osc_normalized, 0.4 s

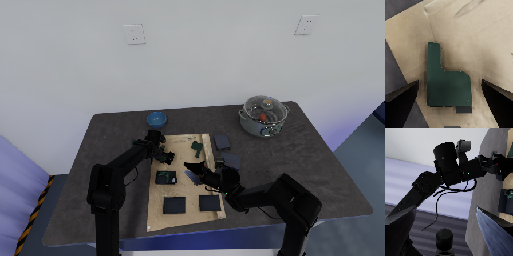R 332 36 171, 46 88 9, 17 1 -99, 85. L 505 167 24, 44 -14 -89, -45 -89 -8, 87. Camera -43 28 837, 67 -3 -74, -6 -100 -1

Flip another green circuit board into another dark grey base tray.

[0.000, 0.000, 0.002, 0.000, 0.000, 0.000, -0.90, 0.008, -0.003, -0.015, 0.004, -0.003, 0.002, 0.30]
